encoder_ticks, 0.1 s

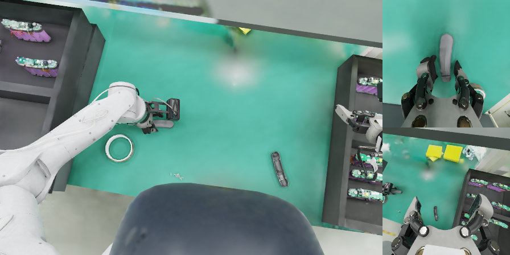R joints -66 16 63 -124 13 13 18, 458 -345 368, 77 22 -59, 25 -97 -4, 121. L joints 43 -55 -25 -74 55 -42 -47, 409 183 19, 5 -26 -97, -98 -18 0, 39. Camera 183 18 1068, 22 3 -98, 16 -99 0
1295,2235,2769,632,2193,2191,2252,121,2535,1423,1767,1210,2679,1574,1513,39

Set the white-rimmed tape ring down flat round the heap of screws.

1295,2235,2769,632,2193,2191,2252,121,2527,1440,1765,1172,2650,1577,1463,40
